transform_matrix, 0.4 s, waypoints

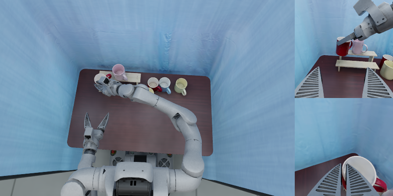R 537 284 226, 37 72 -59, 90 -44 3, 11. L 336 260 223, 93 1 -38, 2 -100 3, 119. Camera 67 -41 1412, 31 0 -95, 2 -100 1
right matrix: 0.238 0.898 0.370 0.537 0.544 -0.439 0.715 0.284 0.805 0.031 -0.593 0.226; gripper: 0.011
left matrix: 0.378 0.017 0.926 0.336 0.031 -0.999 0.006 0.260 0.925 0.027 -0.378 0.223; gripper: 0.119

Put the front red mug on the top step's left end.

right matrix: 0.236 0.911 0.339 0.583 0.589 -0.411 0.695 0.299 0.773 0.035 -0.634 0.220; gripper: 0.000
